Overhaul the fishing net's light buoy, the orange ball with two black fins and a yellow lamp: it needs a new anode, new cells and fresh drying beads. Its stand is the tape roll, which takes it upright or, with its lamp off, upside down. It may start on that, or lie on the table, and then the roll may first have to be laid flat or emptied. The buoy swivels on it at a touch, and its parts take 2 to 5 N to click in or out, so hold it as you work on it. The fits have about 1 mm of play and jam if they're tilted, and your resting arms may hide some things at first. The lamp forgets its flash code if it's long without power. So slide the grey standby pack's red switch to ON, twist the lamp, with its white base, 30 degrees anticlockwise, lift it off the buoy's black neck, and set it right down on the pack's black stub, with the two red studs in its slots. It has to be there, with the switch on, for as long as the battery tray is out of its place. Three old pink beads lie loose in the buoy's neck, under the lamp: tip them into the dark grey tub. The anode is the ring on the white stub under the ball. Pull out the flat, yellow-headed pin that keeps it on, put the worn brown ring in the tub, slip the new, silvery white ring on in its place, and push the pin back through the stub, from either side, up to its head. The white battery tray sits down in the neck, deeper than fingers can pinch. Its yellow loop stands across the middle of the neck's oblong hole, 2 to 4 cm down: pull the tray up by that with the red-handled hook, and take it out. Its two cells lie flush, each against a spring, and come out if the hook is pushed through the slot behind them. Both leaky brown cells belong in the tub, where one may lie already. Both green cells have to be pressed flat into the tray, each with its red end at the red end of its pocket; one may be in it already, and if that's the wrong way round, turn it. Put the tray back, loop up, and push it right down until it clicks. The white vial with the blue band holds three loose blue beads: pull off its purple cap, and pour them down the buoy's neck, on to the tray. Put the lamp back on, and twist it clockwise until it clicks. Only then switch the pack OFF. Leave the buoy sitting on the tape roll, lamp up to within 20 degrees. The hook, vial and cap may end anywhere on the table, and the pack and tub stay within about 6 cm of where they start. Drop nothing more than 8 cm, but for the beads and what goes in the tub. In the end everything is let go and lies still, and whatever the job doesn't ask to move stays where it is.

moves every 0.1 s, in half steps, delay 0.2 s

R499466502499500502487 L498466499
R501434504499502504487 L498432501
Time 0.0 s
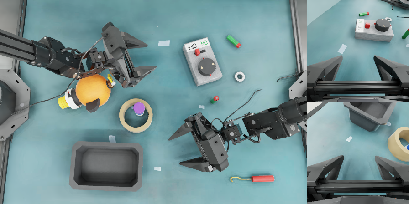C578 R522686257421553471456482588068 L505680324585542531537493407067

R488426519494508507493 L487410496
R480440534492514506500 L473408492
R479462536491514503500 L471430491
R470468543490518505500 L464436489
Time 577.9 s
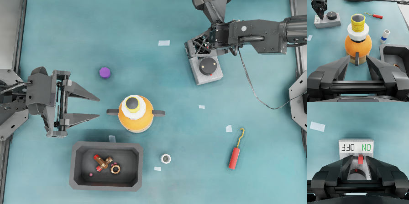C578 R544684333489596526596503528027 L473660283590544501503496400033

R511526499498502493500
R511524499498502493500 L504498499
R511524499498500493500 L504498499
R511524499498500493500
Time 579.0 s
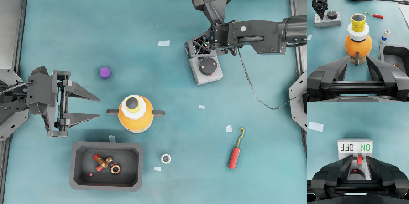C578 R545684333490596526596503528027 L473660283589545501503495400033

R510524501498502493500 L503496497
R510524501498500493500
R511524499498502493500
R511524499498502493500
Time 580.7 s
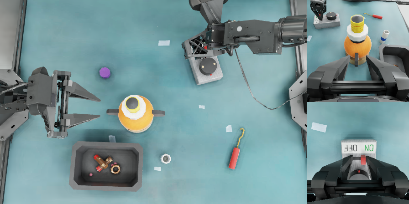C578 R542684333490596526596502527027 L473660282590544500502496400033

R483516489
R484516489
R483516487
R488518490
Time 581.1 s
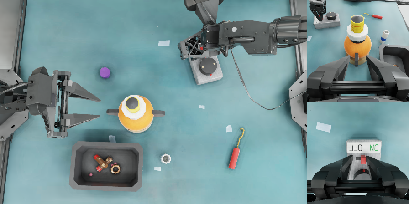C578 R539683332491596526596502527027 L473660282590544500502496400033

R492518491
R498520493
R498520493
R498520493
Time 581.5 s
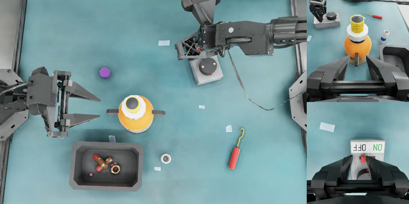C578 R538683331491596526596502527027 L473660282590544500502496400033

R498520493
R498520493
R498520493
R498520493
R498520493
R498520493
R500520494
R498520493
R498520493
R500520494
R498520493
R500522494
R498520493
R498520493
R498520493
R497518495
R498520493
R498520493
R498520493
R498520493
R502508494
R506500500
R508486502
R507474504
R503454503
R501438504
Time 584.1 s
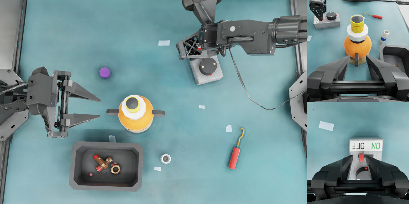C578 R539680331492596525596501528027 L473660282590544500502496400033

R501426504
R501422502
R501452502
R499484502
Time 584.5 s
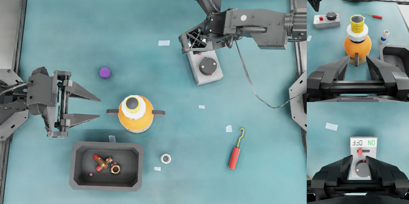C578 R540665331491596526596501527027 L473660282590544500502496400033

R498504501
R496508501
R497508503
R497508503
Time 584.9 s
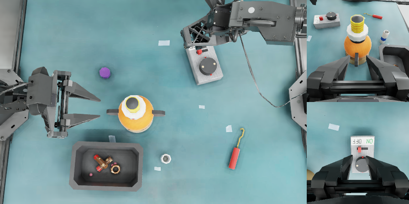C578 R540664331492596526596501527027 L473660282590544500502496400033

R495508503
R498510501
R497510503
R497508503
R497508503
R497508503
R498510501
R497510503
R499510504
R499510504
R499510502
R499510502
R498512499
R500510500
R500506500
R500506500
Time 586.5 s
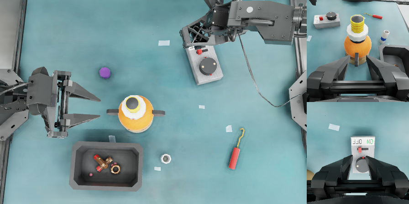C578 R539664331492596525596501527027 L473660282590544500502496400033

hold
hold
R499504502
hold
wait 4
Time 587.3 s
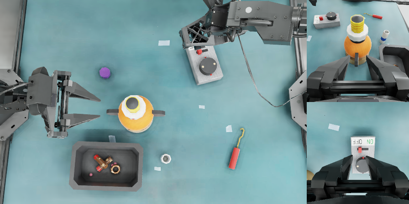C578 R539664331492596525596501527027 L473660282590544500502496400033

hold
hold
hold
hold
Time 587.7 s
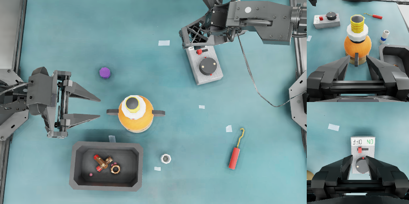C578 R539665332492597525596501527027 L473660282590544500502496400033

hold
hold
hold
hold
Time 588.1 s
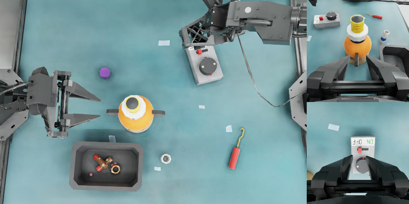C578 R539665332492597525596501527027 L473660282590544500502496400033

done
